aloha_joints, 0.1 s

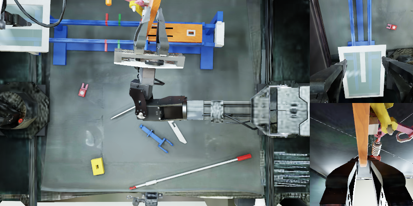R joints -1 28 -11 -112 102 -65, 199 -13 386, 91 -11 41, 3 98 19, 12. L joints 55 -11 -9 -10 102 54, 234 275 330, -1 -19 -98, -100 3 0, 60. Camera 10 -13 839, 2 0 -100, 0 -100 0
[0.968, -0.192, -0.156, -0.168, 1.785, 0.940, 0.99, -0.024, 0.489, -0.194, -1.949, 1.787, -1.128, 0.21]

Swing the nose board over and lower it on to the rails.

[0.968, -0.192, -0.156, -0.168, 1.785, 0.940, 1.00, -0.022, 0.554, -0.298, -1.994, 1.711, -1.302, 0.00]
